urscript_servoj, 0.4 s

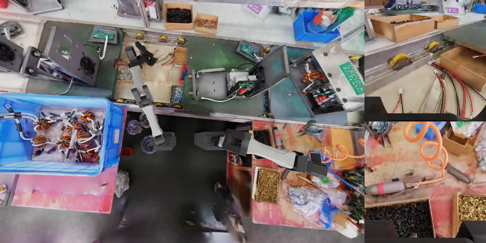R joints -109 76 78 -54 -8 -15, -91 -501 217, -6 -62 -78, -100 4 4, 30. L joints 19 161 142 -15 62 29, 653 270 46, 65 -72 -26, -74 -68 2, 52. Camera 40 84 898, 12 -4 -99, 0 -100 4
servoj([-1.9064, 1.3253, 1.3611, -0.9477, -0.1469, -0.2607]) # right
rq_move(151) # right
servoj([0.3262, 2.8136, 2.4768, -0.2576, 1.0829, 0.5118]) # left
rq_move(76) # left

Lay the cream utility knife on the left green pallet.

rq_move(152) # right
servoj([0.3183, 2.8304, 2.5049, -0.2579, 1.0839, 0.5009]) # left
rq_move(77) # left
